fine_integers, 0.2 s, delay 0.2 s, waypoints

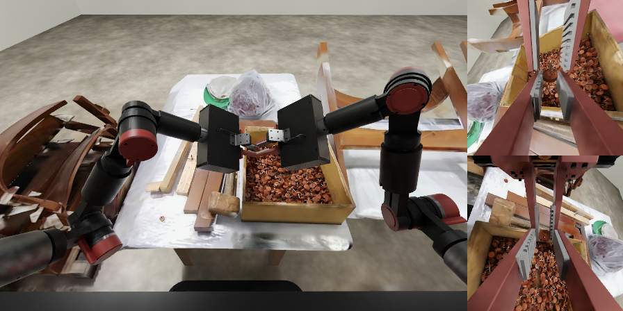R 472 -71 212, 33 64 -69, 90 0 43, 20. L 480 -52 195, 27 -76 -59, -91 0 -42, 14. Base. Head 0 47. Camera 104 -1 580, 68 1 -73, 0 -100 -1
47209,-7145,21211,-17748,-20833,-11375,1981,47987,-5166,19537,16207,-19853,12245,1404,0,0,0,1,8187

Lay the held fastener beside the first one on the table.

47209,-7645,21711,-17773,-20884,-11241,2994,47972,-5139,19486,16201,-19735,12274,0,-2,-1,3,-1,8144
